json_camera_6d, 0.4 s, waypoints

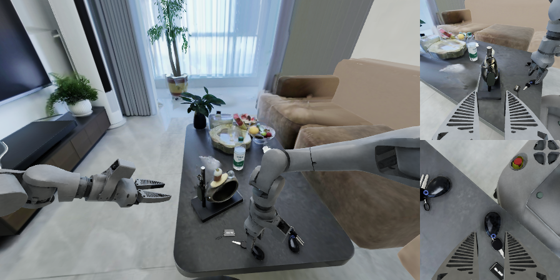R 177 406 670, 3 85 53, -71 39 -58, 58. L -172 191 631, 68 25 68, 54 46 -71, 58. Base. Camera 753, 0 -84 -55
{"right": {"position": [0.177, 0.406, 0.670], "rotation": [0.701, 0.363, -0.614, -0.713, 0.389, -0.583], "gripper": 0.058}, "left": {"position": [-0.172, 0.191, 0.631], "rotation": [0.491, -0.853, -0.176, 0.539, 0.457, -0.708], "gripper": 0.058}, "base": [0.000, 0.000, 0.000]}

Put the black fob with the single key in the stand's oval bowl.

{"right": {"position": [0.178, 0.430, 0.682], "rotation": [0.695, 0.361, -0.622, -0.719, 0.380, -0.582], "gripper": 0.058}, "left": {"position": [-0.172, 0.191, 0.631], "rotation": [0.492, -0.853, -0.177, 0.539, 0.457, -0.708], "gripper": 0.059}, "base": [0.000, 0.000, 0.000]}
